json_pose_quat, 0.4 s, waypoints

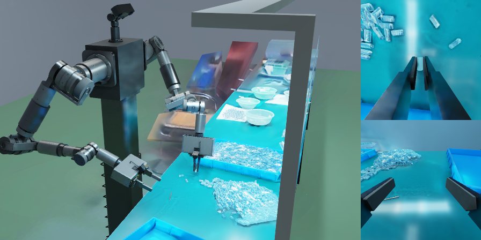R 368 -412 112, 93 0 -37, 0 -100 -1, 80. L 447 -87 36, 1 -28 -96, -100 -4 0, 8. Camera 946 -1678 893, -32 88 -34, 94 34 0
{"right": {"position": [0.368, -0.412, 0.112], "rotation": [0.004, -0.828, 0.004, -0.560], "gripper": 0.080}, "left": {"position": [0.447, -0.087, 0.036], "rotation": [0.099, 0.716, -0.684, 0.100], "gripper": 0.008}}

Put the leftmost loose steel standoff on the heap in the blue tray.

{"right": {"rotation": [0.004, -0.828, 0.003, -0.560]}, "left": {"position": [0.498, -0.005, 0.087], "rotation": [0.095, 0.719, -0.680, 0.104], "gripper": 0.000}}
